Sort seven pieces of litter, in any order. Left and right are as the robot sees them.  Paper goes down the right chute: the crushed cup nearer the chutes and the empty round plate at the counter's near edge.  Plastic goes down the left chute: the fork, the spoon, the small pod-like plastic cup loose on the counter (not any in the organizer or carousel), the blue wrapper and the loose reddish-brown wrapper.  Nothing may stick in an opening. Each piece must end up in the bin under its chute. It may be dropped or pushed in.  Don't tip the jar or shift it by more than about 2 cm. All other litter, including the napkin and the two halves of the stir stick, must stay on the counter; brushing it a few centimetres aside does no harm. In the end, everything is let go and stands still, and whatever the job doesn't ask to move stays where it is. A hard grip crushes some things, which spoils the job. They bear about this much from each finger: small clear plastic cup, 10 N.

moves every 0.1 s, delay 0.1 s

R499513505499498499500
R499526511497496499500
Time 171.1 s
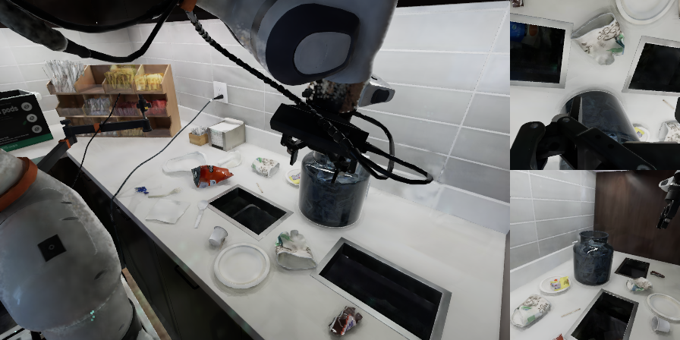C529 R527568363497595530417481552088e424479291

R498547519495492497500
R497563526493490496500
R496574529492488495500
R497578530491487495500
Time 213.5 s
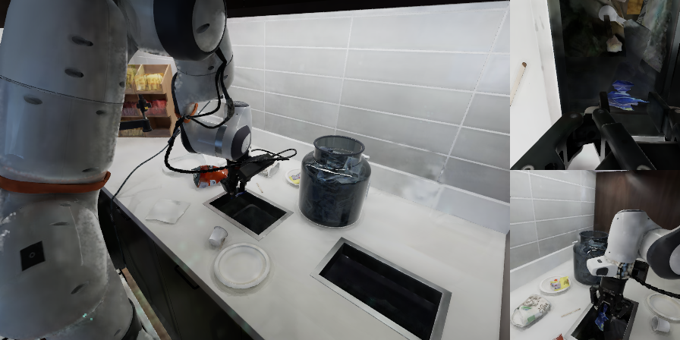C529 R480633440494599515430507429043e462493345

R501502496497499501490
R500502495497499501490
R500502495497499501490e498500502
R500502495497499501490
R500501495497500501490
R499500496
R499500496
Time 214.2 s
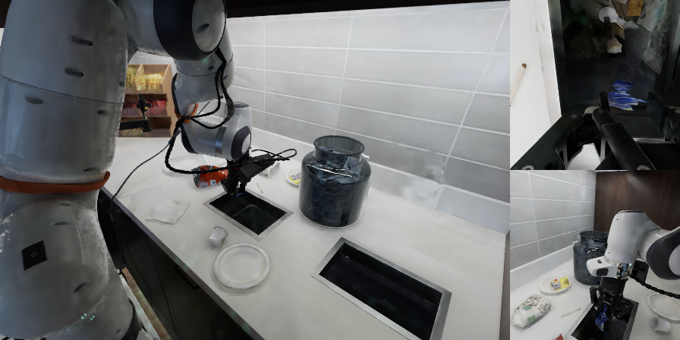C529 R481634440494599515430507429043e462493346

R499500496
R499500496
R500500497
R500499498
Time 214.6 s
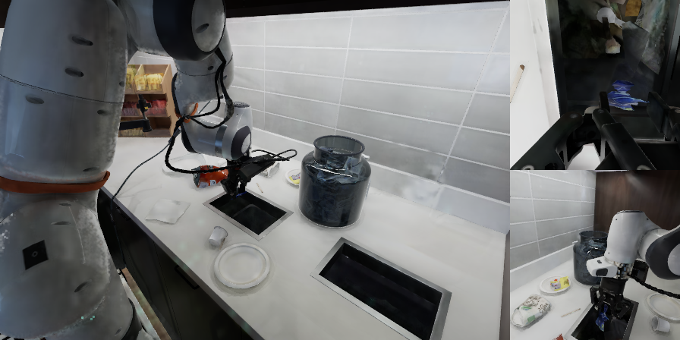C529 R480634439494599514430505429043e462493346

hold
hold
hold
hold
hold
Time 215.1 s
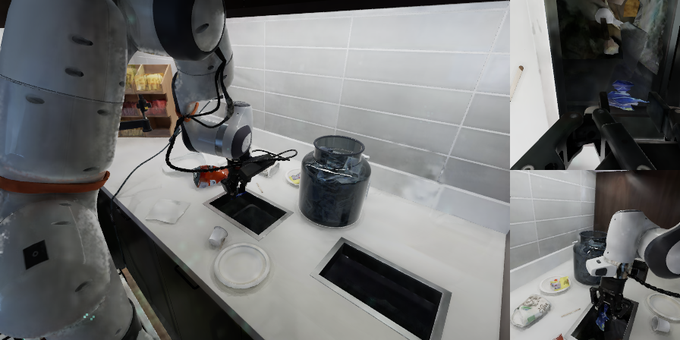C529 R480634439493599513430504429043e462493346

hold
hold
R500498499500500500528
R500497499500500500528
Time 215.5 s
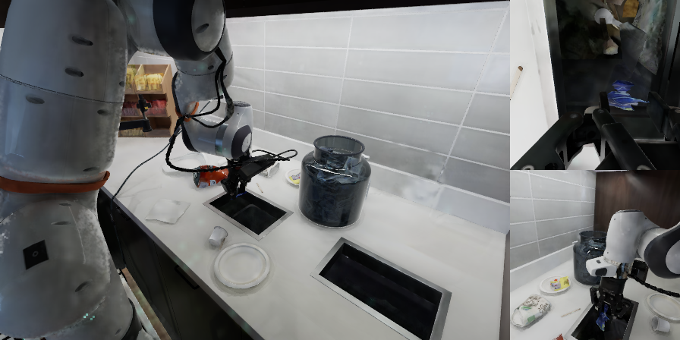C529 R480634439493599513430504429043e462493346

R500495499500500500528
R500493499500500500520
R497483487501497498512
R495474475501495497500
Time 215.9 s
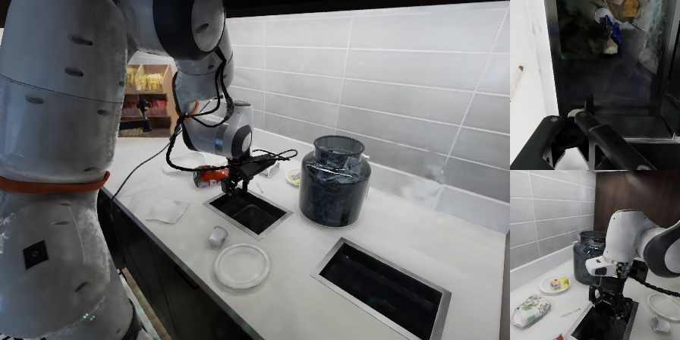C529 R481633439493599513430504429068e461492345

R490465453502492495500
R486459433502489493500
R485463416502487491500
R485469405503487488500
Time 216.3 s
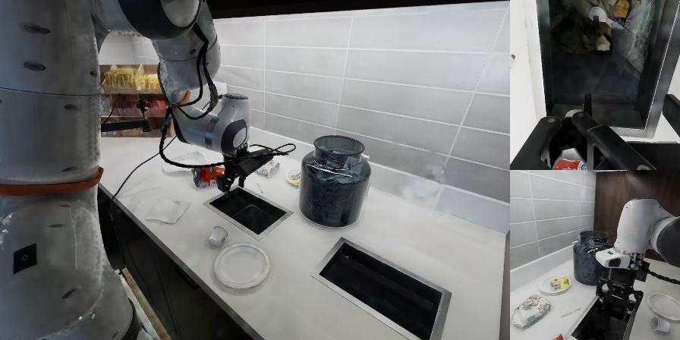C529 R477625431491599515437506423070e453486337

R487480400503486485500
R490487399504486483500
R496504421503490485500
R501517443502494488500
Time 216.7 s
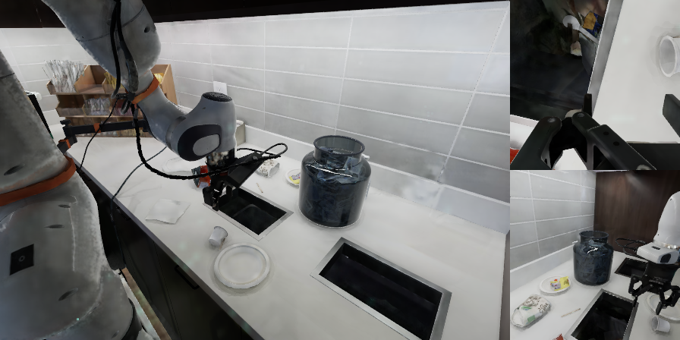C529 R470621406495598517449512415070e431478324

R505516467502497491500
R506512484501499495500
R506506494501500496500
R506503499501500497500
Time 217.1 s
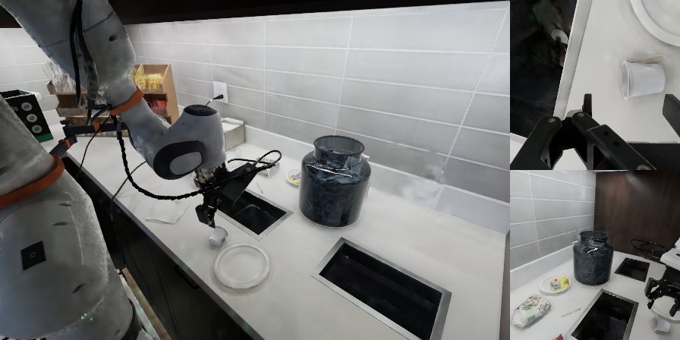C529 R469624395500599517453515413070e424478319

R505502500501500497500
R505502500501500497500
R505502500501500497500
R505502500501500497500
R505503500501500497500
R505503500501500497500
R504503499
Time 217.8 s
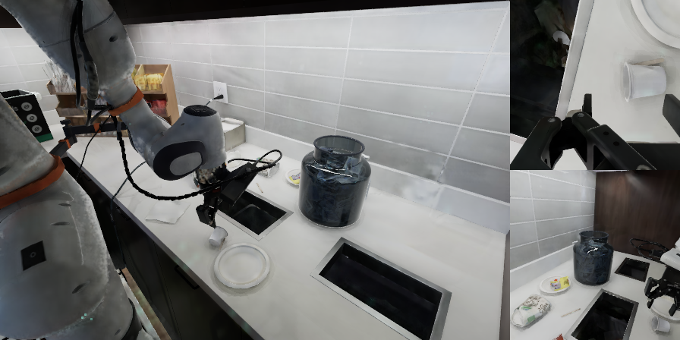C529 R470624395501598518453516413070e424478319

R503503499
R503502499
R503502499
R503502499
R503502499
R503502499
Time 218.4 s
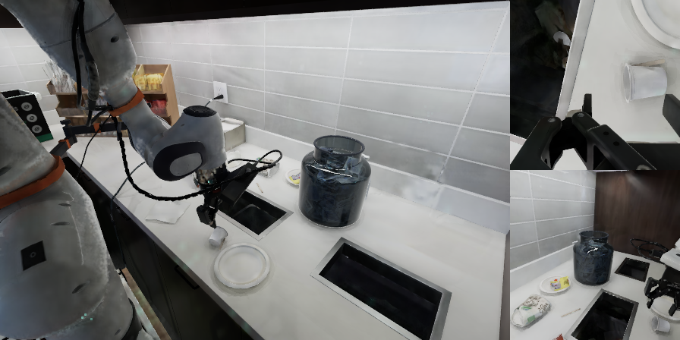C529 R470624395502598518453517413070e424478319

R502502499
hold
hold
hold
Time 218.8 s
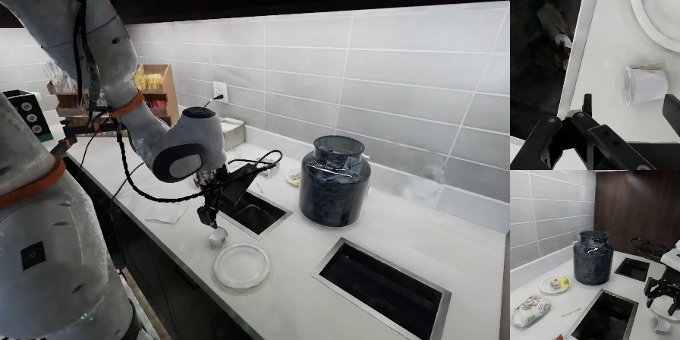C529 R471625395503598518453517414070e425478319

hold
hold
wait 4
R497503492499497501500
R493507485498494501500
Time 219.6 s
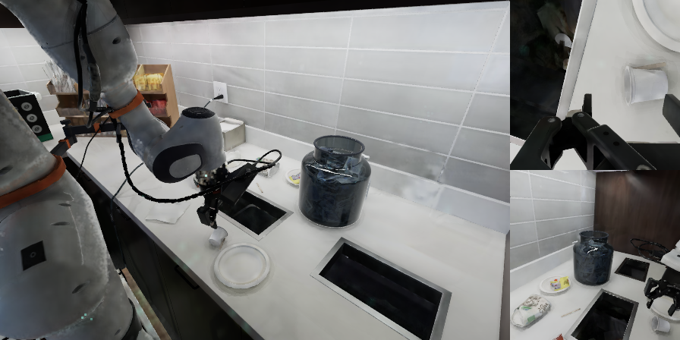C529 R471625395503598518454517413070e425478320

R491512483499494501500
R490515484500496501500
R493519491
R495523497
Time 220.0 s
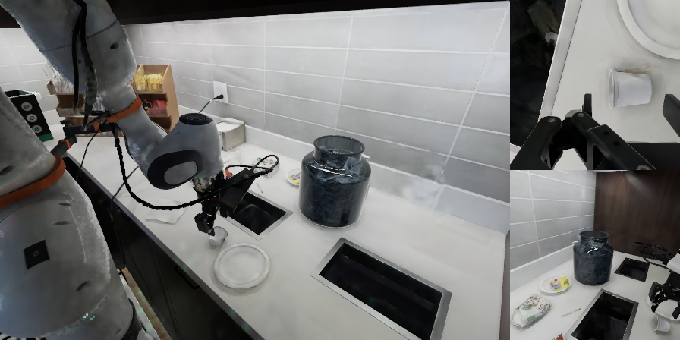C529 R469628390503599517458516411070e426478320

R497527502
R499530505
R499527506
R500524508
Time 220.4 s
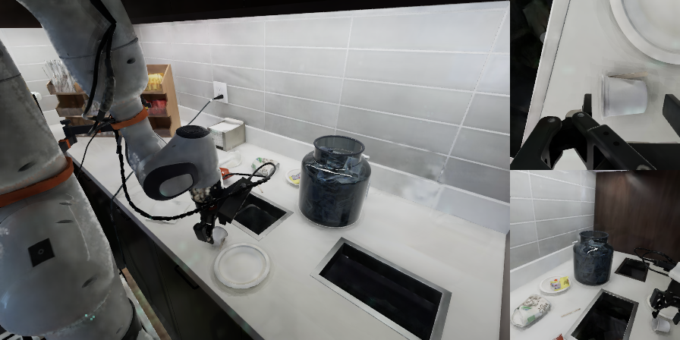C529 R468636389503599517459517410070e434479327

R500517508
R501511507
R501507506500500502474
R502505505500500501474
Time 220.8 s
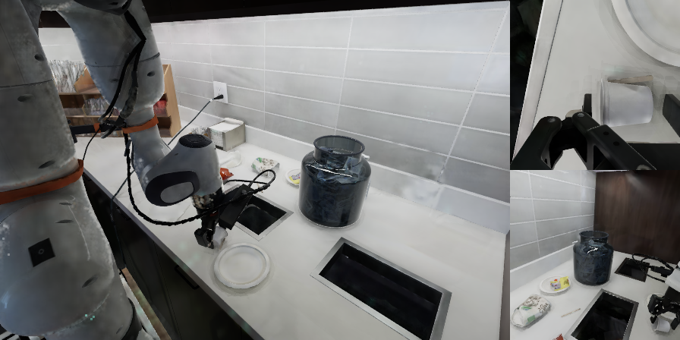C529 R467640390502599517459516410068e440481332

R502502504500500501478
R501501504500500501487
R501499504
R501498503
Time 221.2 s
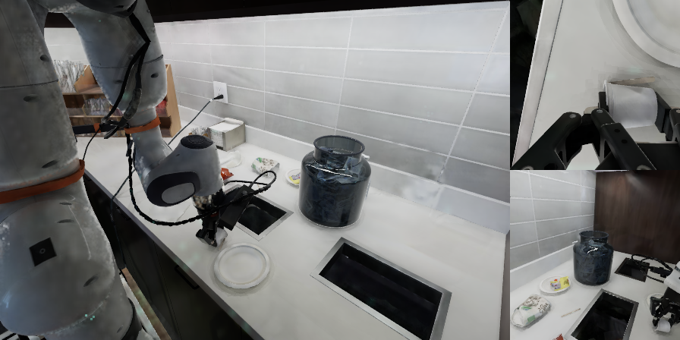C529 R468640390502599517458516411044e441481333

R501488502
R501478501
R507468510
R514460519
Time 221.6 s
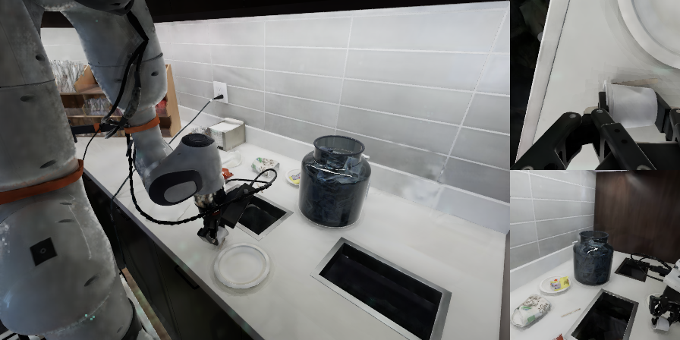C529 R469638391502599517459516410044e440480331

R525469533498502501500
R535480542497502501500
R540494549496503502500
R541504554496503503500
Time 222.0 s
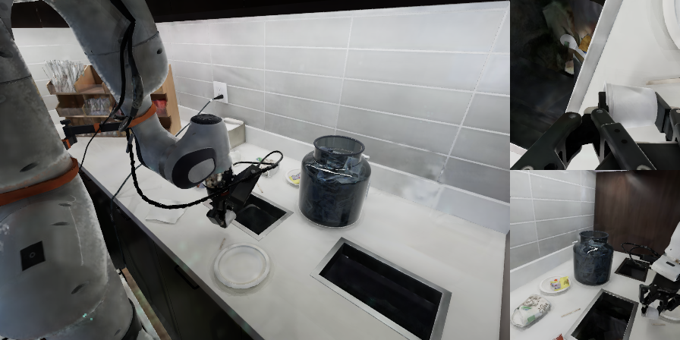C529 R477629403505598517461517409044e440480328

R540511556495504504500
R541515556495504505500
R536515547495503505500
R529514539496503504500
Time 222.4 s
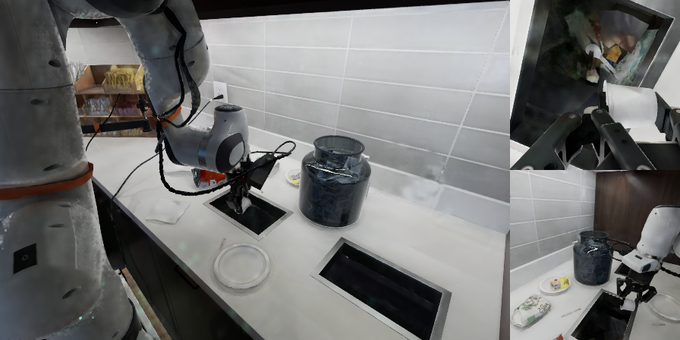C529 R489630419504599515460515410044e452484334

R518511524496502503500
R510508512496502502500
R505505503496502501500
R504503498496502501500
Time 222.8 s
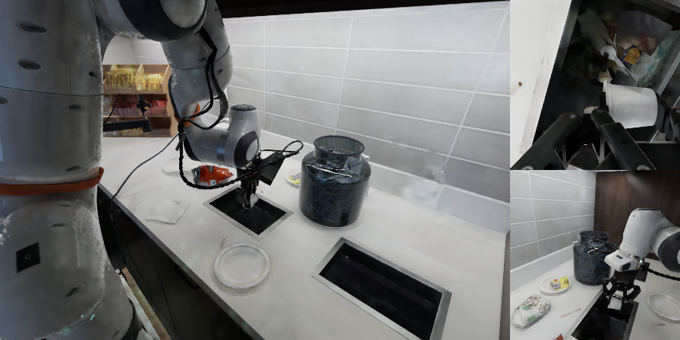C529 R492632425502599515460514410044e458488339

R504502496496502501500
R504502496496502500500
R504502496496502500500
R504502496496502501500
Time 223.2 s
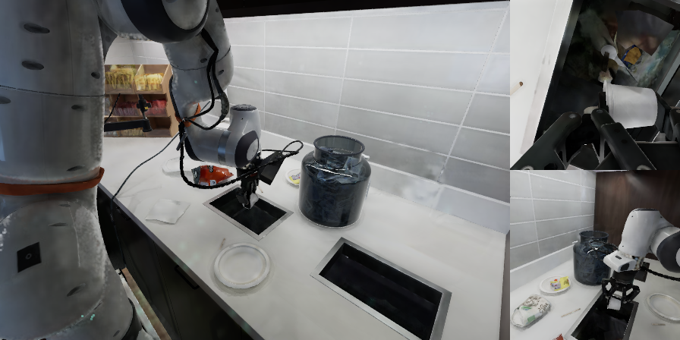C529 R492632426502599515460514409044e459488339

R504502495497503501500
R505502495497503501500
R505502495497503501500
R504502495497502501500
R504502495497502501500
R504502495497502501500
R504500495497502501525
R504499495497502501525
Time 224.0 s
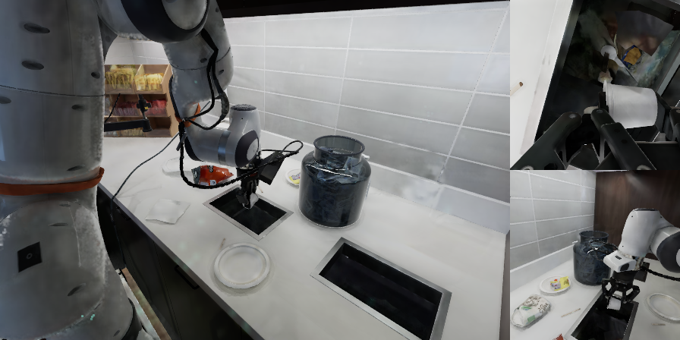C529 R492632426502599514460514410047e459488339

R503497497497502501522
R503495497497502501513
R496489484497500502505
R489484470497497504500
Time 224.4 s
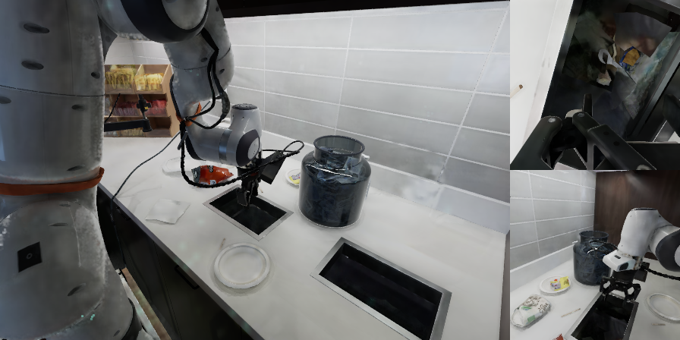C529 R493632425502599513459513410069e458488339

R479477448496494506491
R472472429496491507491
R467472414496489507493
R464474407496488506500
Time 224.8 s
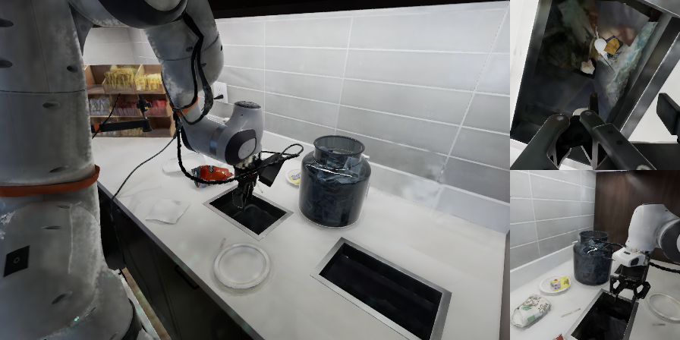C529 R486628412491599511464507407060e449483332

R463479405496488505500
R462482406497489505500
R462489409498489505500
R462494413499489505500
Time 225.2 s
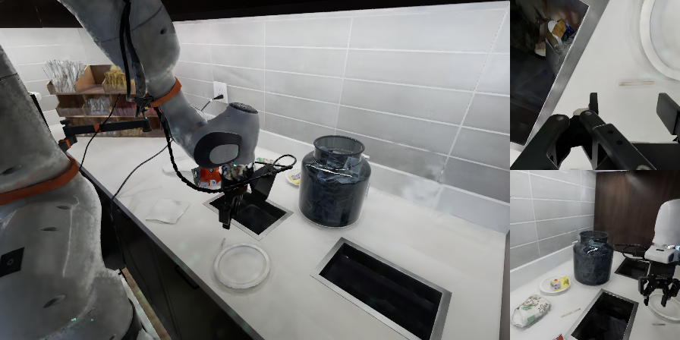C529 R476625390483598505473500404060e433478323

R467509437500492503500
R472522459501495502500
R481518480502497501500
R491512493503498500500
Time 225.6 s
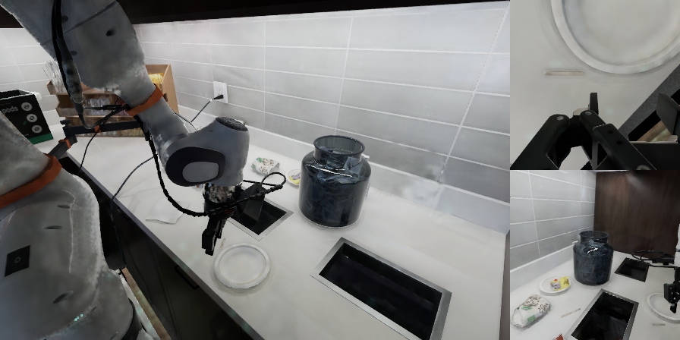C529 R466630370479598501479497402060e422477316

R497504500503499500500
R500501503503499500500
R500500503503499500500
R500500503503499500500
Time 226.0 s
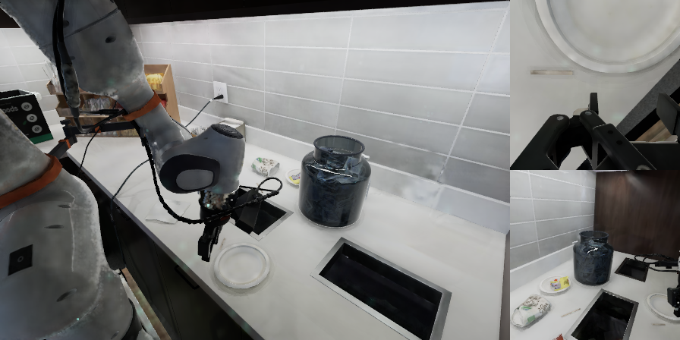C529 R465631369479598501480497402060e423477316

R500500503
R500500503
R500500503
hold
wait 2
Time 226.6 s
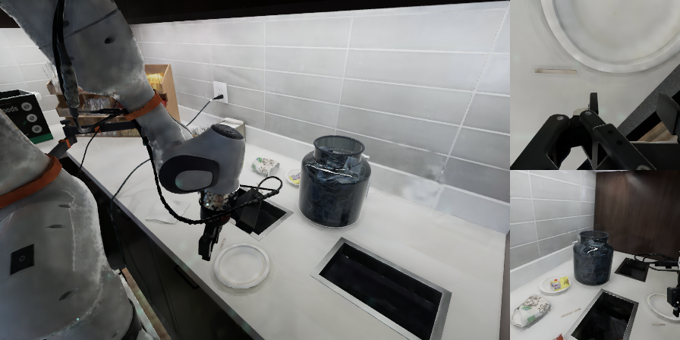C529 R465631370479598503480499402060e423477316

hold
hold
hold
R498511501
R496523502
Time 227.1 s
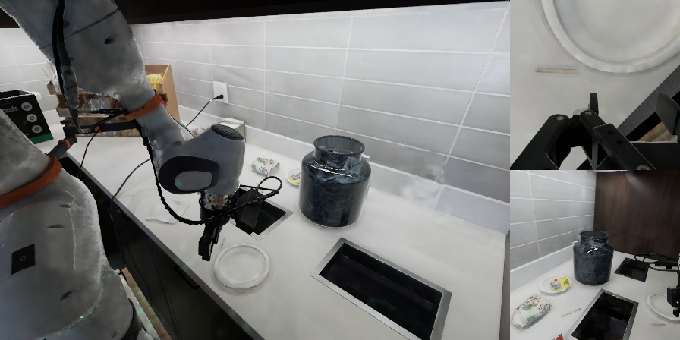C529 R465631370479598504480500402060e425477317

R495528501
R493529502
R498524502
R503520503
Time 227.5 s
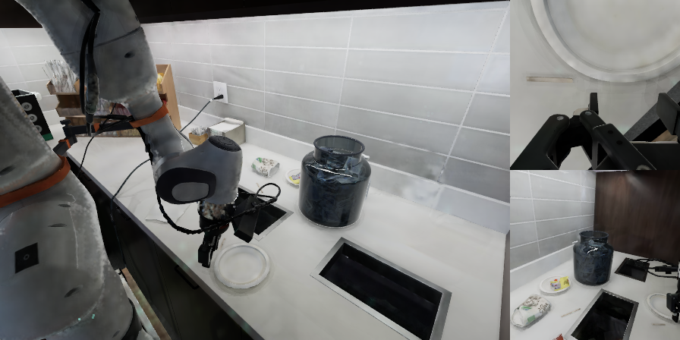C529 R465638369480598504480500402060e431478321

R512512504
R519506504
R530503502500500499500
R538502500499500497500
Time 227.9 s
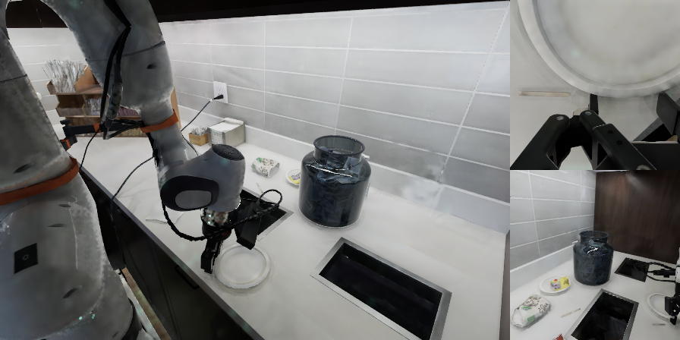C529 R468642369480598504480500402060e439479325

R544502498498500495500
R547502498498501494500
R548503498498502493500
R548503497498502493500
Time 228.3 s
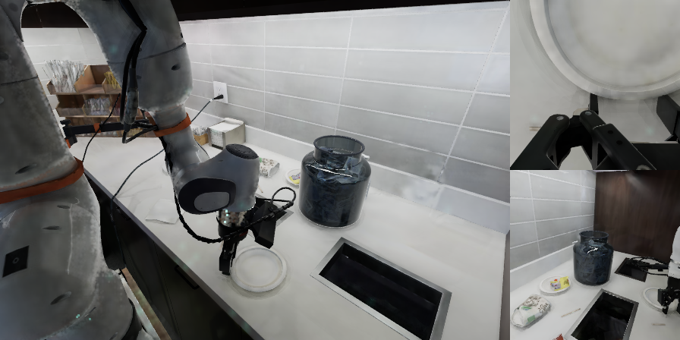C529 R480642367486599503482500402060e444479325

R548503497497502492500
R549503497497502492500
R549504497498503493500
R549504496498503494500
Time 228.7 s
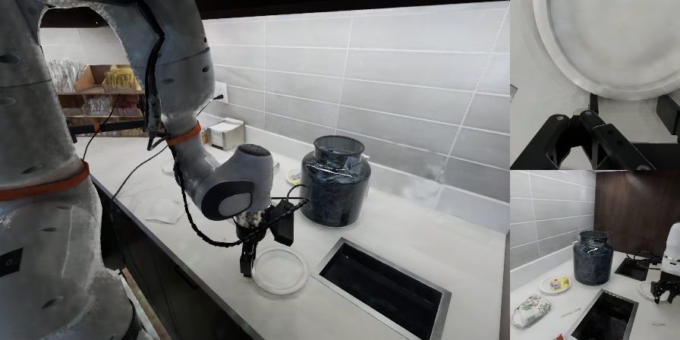C529 R494642365495600501483500401060e450481325

R550504496499503497500
R551503496499503498500
R551503496
R551503494
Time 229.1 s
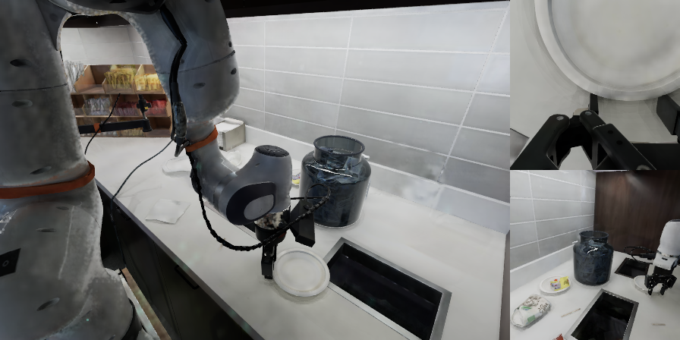C529 R508642364500600501481501402060e456483325

R550504492
R550504490498500502500
R550504490498499503500
R550503490497499503500
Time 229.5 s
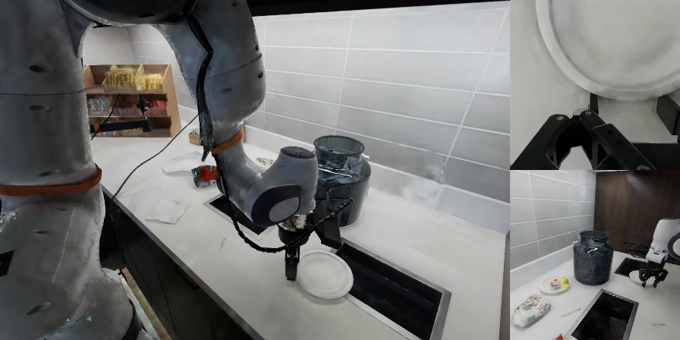C529 R522642362502600502480502402060e463485325

R550503490497499503500
R549503491498499503500
R549504490498499503500
R549504490498500503500
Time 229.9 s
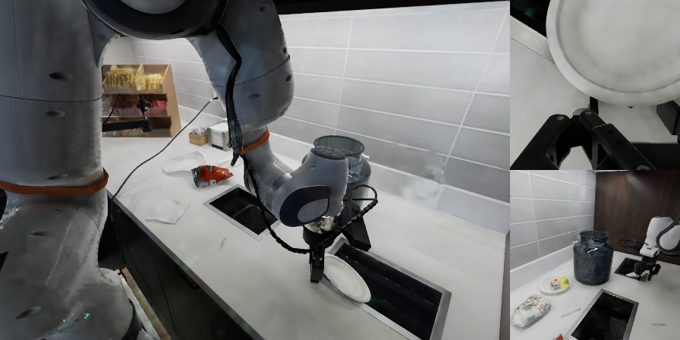C529 R537642360502600501480502402060e470488325

R549503490498500503500
R549501490498500503500
R539485491498499503528
R528470492498499503528
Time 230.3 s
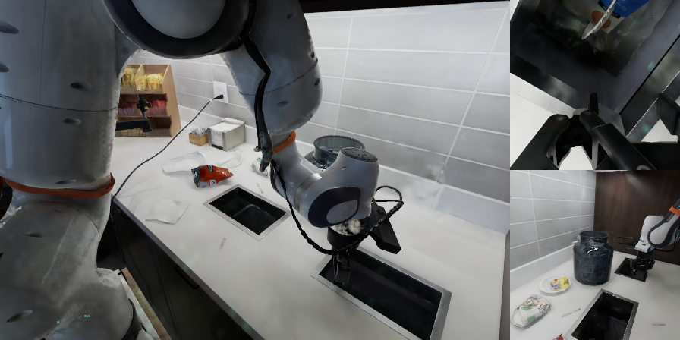C529 R551641358502600501480502402062e475492324

R511451495498500503525
R497436497498500503516
R486430498498500503508
R480430497
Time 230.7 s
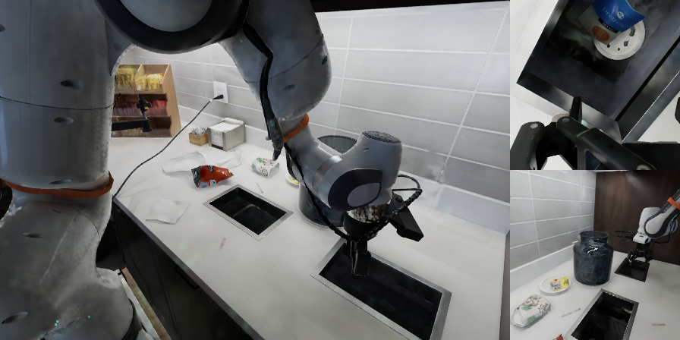C529 R557628358501600500481501402088e471489322

R481451495
R483472492
R486489491
R488497491499501503500
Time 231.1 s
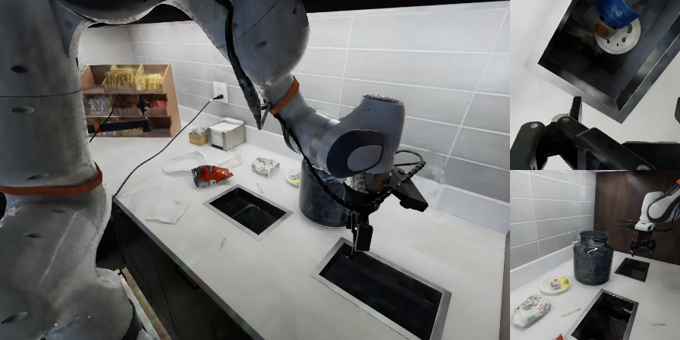C529 R555616359502600500481500402088e463484320

R490499492499501503500
R492498492
R492497493
R493496493
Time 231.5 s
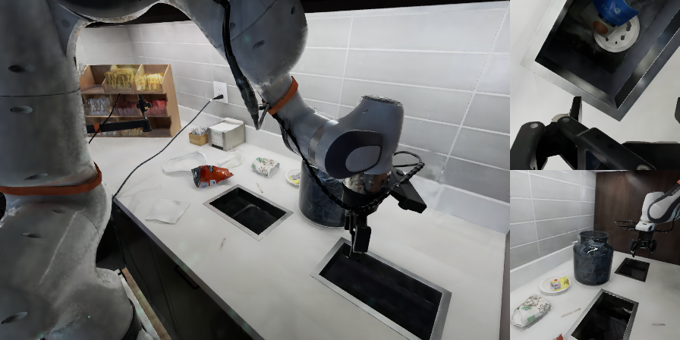C529 R554616359501600500481500402088e463484320

R493496494
R493496494
R493496494
R493496494
R493496494
R494496494
R495496495
R496497497
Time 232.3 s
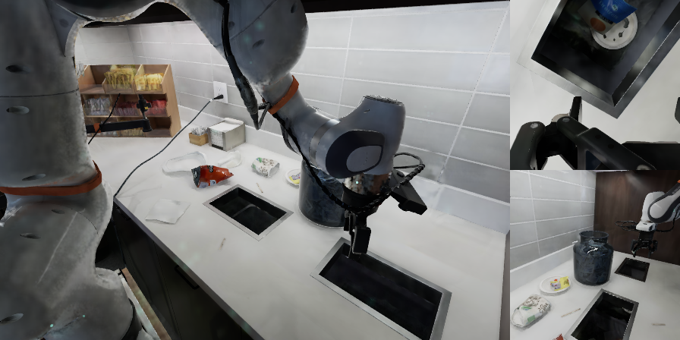C529 R553616358500600499481499402088e462484320

R497498499
R498499500
hold
hold
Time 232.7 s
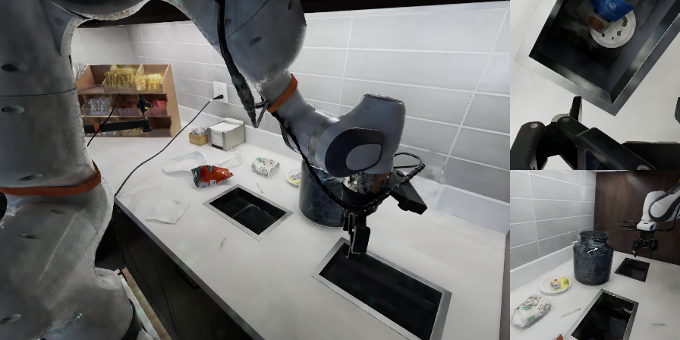C529 R553615357499600499481499402088e462484319

hold
hold
hold
hold
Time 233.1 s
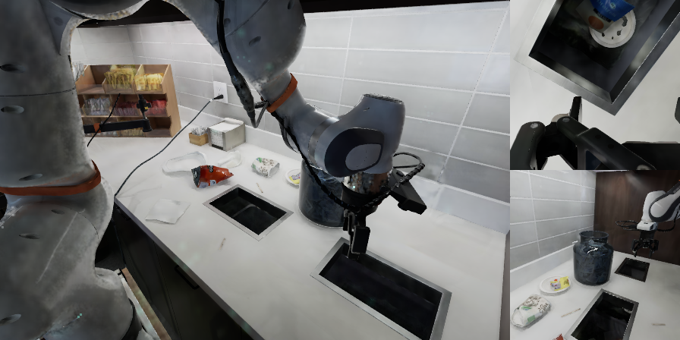C529 R553615357499600499481499402088e461483319

hold
hold
hold
hold
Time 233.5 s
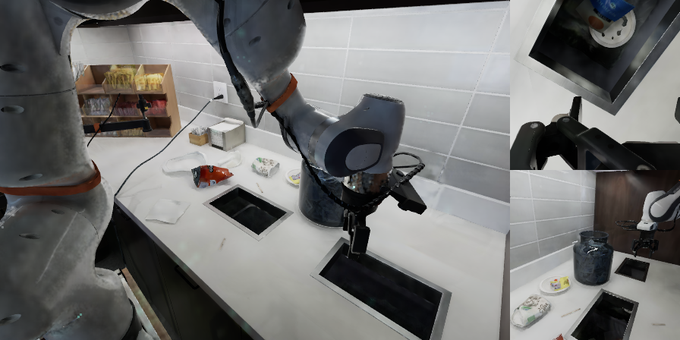C529 R553615357499600499481499402088e461483319

hold
hold
hold
hold
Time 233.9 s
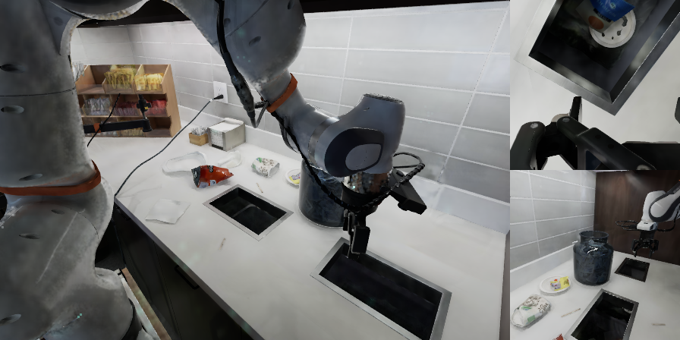C529 R553615357499600499481499402088e461483319

done
